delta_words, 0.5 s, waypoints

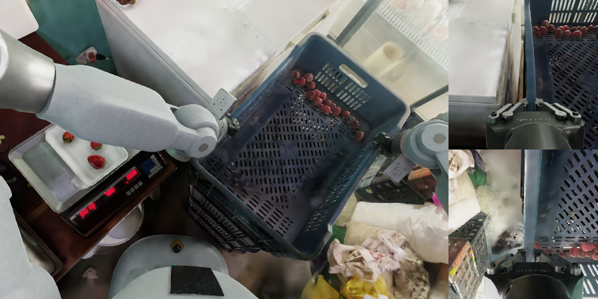R 594 700 268, 30 90 30, -76 4 65, 12. L 162 720 338, 45 76 47, 76 -4 -65, 12. Camera 989, 18 93 31, 98 -19 0

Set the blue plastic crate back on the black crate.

R left 1 down 16 away 2 cw 1 tipright 1 close 12 L down 24 away 7 tipright 1 close 12
